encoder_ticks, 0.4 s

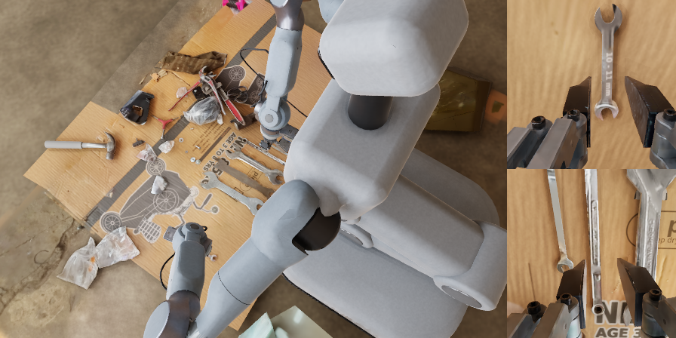R joints 9 71 -110 103 -29 -16 -43, 226 -79 73, 3 3 -100, 1 100 3, 26. L joints 28 -22 65 -96 -114 20 -36, 226 367 44, -1 3 -100, 14 -99 -3, 26. Camera 16 368 1450, 15 -24 -96, -85 -53 0
2153,2854,795,3223,1720,1865,1562,26,2368,1798,2785,954,746,2274,1636,26

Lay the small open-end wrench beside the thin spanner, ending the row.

2153,2854,795,3223,1720,1865,1562,27,2375,1783,2789,975,752,2266,1646,25
